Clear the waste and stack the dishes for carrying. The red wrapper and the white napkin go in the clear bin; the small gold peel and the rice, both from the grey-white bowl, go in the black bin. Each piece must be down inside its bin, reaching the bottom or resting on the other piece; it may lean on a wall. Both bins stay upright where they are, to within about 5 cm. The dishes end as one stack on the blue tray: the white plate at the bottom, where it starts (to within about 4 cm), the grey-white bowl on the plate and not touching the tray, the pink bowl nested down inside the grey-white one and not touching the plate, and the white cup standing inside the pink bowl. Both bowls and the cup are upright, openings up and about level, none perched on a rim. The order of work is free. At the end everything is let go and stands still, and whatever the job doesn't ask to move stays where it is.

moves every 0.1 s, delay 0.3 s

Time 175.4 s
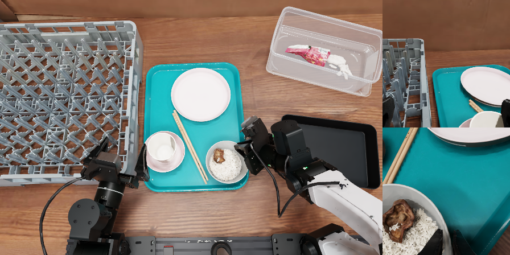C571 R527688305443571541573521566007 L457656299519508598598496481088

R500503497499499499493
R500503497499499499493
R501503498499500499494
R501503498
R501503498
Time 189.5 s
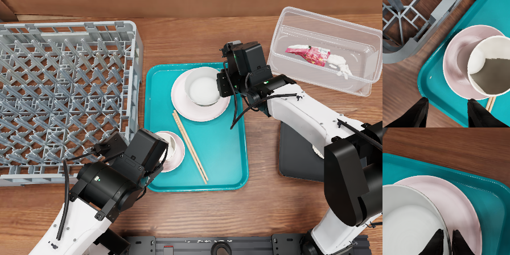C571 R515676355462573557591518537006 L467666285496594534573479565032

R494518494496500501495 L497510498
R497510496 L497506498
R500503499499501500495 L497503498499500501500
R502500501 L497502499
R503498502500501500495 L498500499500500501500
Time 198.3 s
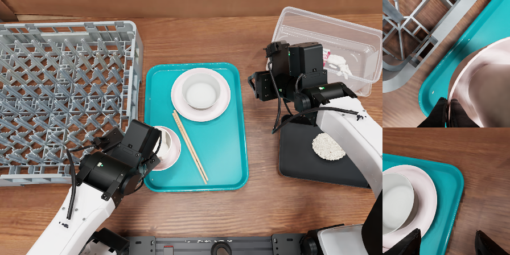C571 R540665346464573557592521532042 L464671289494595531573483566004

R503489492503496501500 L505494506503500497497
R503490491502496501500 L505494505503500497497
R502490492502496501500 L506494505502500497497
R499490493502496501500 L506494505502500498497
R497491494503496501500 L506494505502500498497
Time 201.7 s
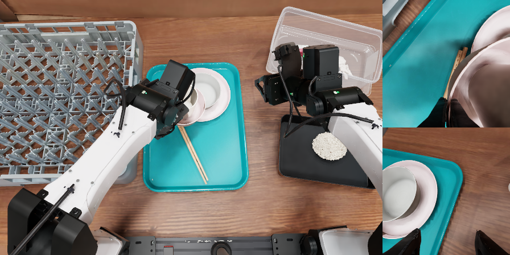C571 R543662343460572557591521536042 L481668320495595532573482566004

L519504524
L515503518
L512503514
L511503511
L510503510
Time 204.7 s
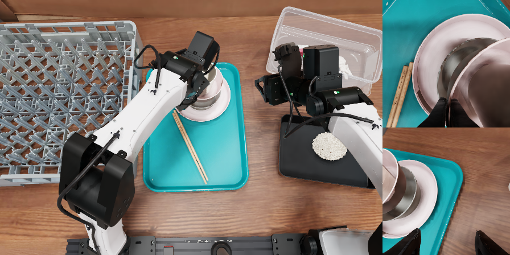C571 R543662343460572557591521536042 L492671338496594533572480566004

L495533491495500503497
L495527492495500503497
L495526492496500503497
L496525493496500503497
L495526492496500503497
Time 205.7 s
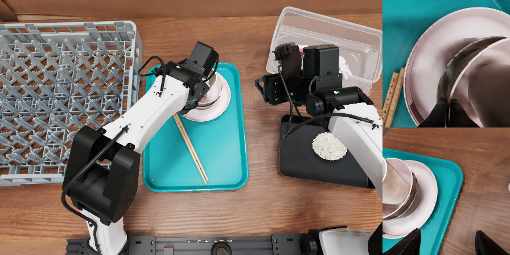C571 R543661343460572557591521536042 L493681339497594534572479566004

L496506496
L496506496
L496506496
L496506496
L496506496
L497506496
L498505497
L499502498
L499502499
L499502499
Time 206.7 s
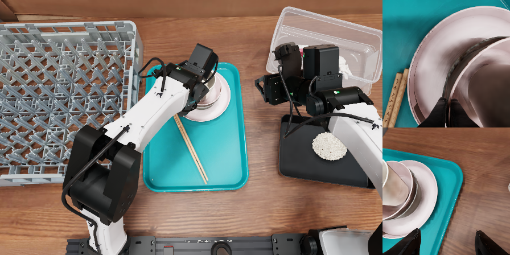C571 R543661343460572557591521536042 L492682338495594533572480566004

hold
hold
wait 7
L500500499500500500519
L500500499500500500519
L500499500500500500513
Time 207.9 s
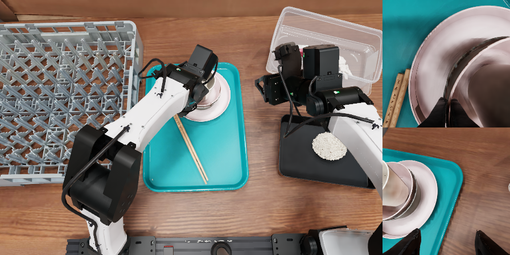C571 R543661343460572557591521536042 L492682338495594533572481566004

L500499500
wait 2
L501480502502500498500
L503462504504500497500
L507445499506500498500
L513431497509500497500
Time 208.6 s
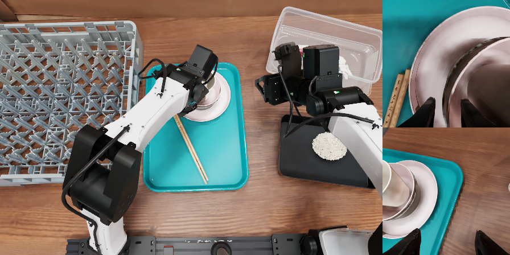C571 R543661343460572557591521536042 L492683338495594533572481567021

L497429492506500495500
L480433488503501493500
L471458486500501496500
L473480487498501498500
L484497487497503500500
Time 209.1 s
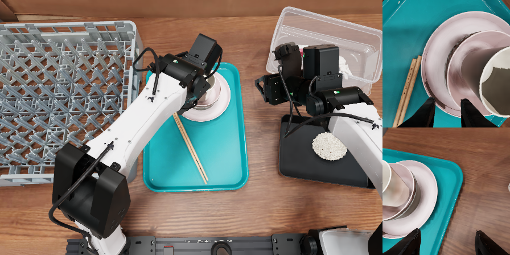C571 R543661343460572557591521536042 L491665333494594533572481567021

L485501487496504501500
L484494491498503501500
L484488493
L487487494
L489492493500503499500
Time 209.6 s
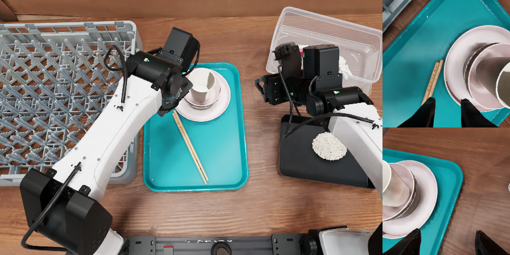C571 R543661343460572557591521536042 L481658329494594532571481568021

L490495493499503499500
L491495493498503499500
L492494495499503499500
L493495494499503499500
L496496495499503499500
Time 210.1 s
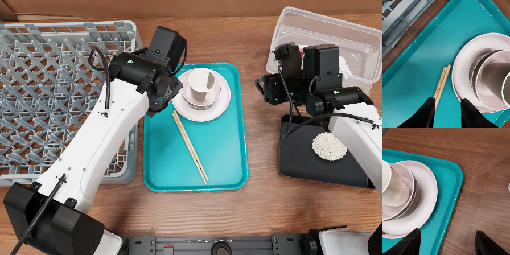C571 R543661343460572557591521536042 L476655328494594534571480568021

L498497496499502499500
L499498496498502499500
L499498496498502498500
L499498497
L500498498
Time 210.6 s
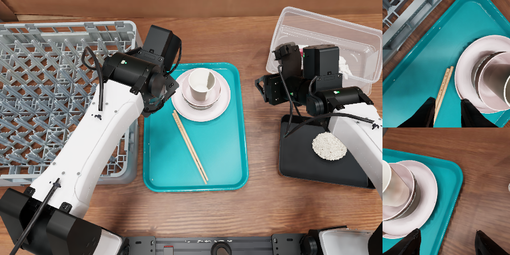C571 R543661343460572557591521536042 L475654327494594534571481567021

L500498498
L500498498
L500498498
L500498498
L500497498
L500497498
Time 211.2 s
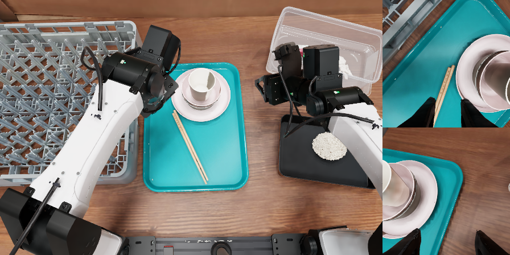C571 R543661343460572557591521536042 L474654327494594533571481567021

L500497499
L500497500
L500498500
hold
L500498500
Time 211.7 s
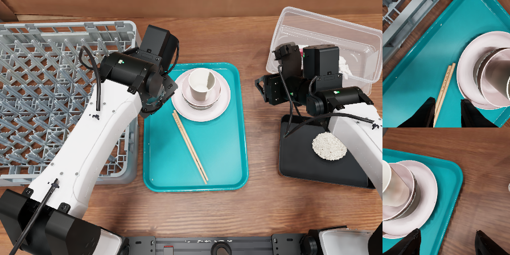C571 R543661343460572557591521536042 L474654326496595532572481567021

hold
hold
L500498500
hold
hold
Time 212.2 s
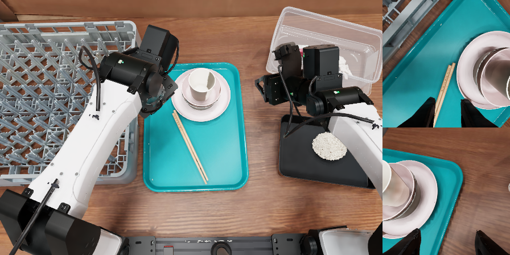C571 R543661343460572557591521536042 L474654326496595532572481566021

hold
hold
hold
hold
hold
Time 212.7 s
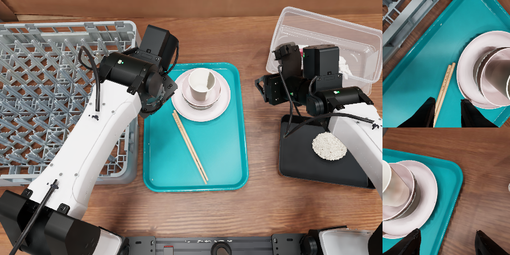C571 R543661343460572557591521536042 L474654326496595532572481566021

done
